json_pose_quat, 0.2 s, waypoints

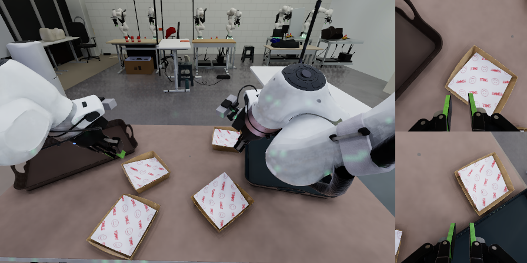R 497 -177 113, 52 9 -85, 71 -60 37, 25. L 441 232 110, 38 -25 -89, -24 -96 17, 30. Camera 12 -30 493, 82 0 -57, 0 -100 0
{"right": {"position": [0.497, -0.177, 0.113], "rotation": [0.082, 0.855, 0.440, 0.262], "gripper": 0.025}, "left": {"position": [0.441, 0.232, 0.110], "rotation": [0.109, 0.967, -0.099, 0.210], "gripper": 0.030}}

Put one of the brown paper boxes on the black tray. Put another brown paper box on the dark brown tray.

{"right": {"position": [0.504, -0.168, 0.108], "rotation": [0.114, 0.836, 0.471, 0.257], "gripper": 0.022}, "left": {"position": [0.428, 0.233, 0.108], "rotation": [0.142, 0.970, -0.031, 0.195], "gripper": 0.022}}
